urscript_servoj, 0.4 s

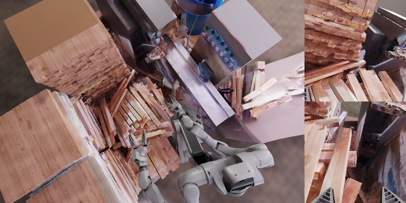R joints -76 11 -44 -115 -15 -64 -17, 521 138 -1, 80 23 -56, 39 -90 18, 60. L joints 143 0 -60 -145 -65 25 -26, 290 465 147, 95 -1 -33, 10 -94 33, 119. Camera 310 341 1208, 18 -5 -98, -24 -97 0
servoj([-1.3309, 0.1970, -0.7702, -2.0131, -0.2632, -1.1159, -0.2951]) # right
rq_move(127) # right
servoj([2.4918, -0.0040, -1.0498, -2.5339, -1.1355, 0.4291, -0.4486]) # left
rq_move(2) # left

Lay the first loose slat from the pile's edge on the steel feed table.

servoj([-1.3140, 0.3082, -0.7858, -1.8419, -0.2720, -1.0533, -0.3800]) # right
rq_move(124) # right
rq_move(3) # left
